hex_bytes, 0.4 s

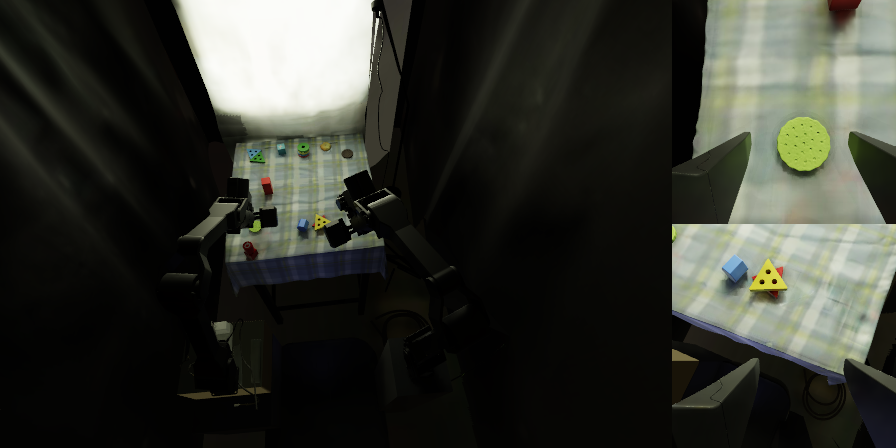R 27 766 481, -23 87 43, 89 0 46, 56. L -294 889 581, -5 87 49, 100 1 10, 65. Camera 933, -2 84 54, 100 3 0

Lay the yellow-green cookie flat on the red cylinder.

8008008008008008005AB7D18178408008008003D3
